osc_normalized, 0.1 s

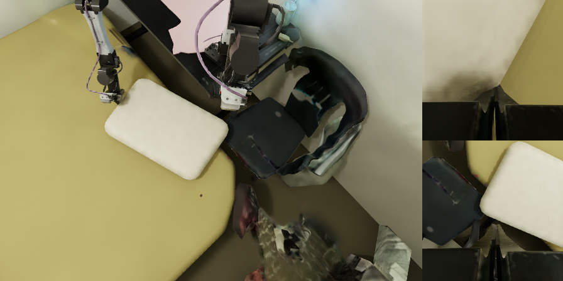R -273 -560 568, -46 -33 -83, -58 81 0, 0. L -448 -16 52, -54 -46 -71, -65 76 0, 0. Camera -538 -662 1111, 25 11 -96, 65 -76 8

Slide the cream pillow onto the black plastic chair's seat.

[0.000, 0.000, 0.000, 0.000, 0.000, 0.000, 1.00, 0.000, 0.000, 0.000, 0.000, 0.000, 0.000, 1.00]
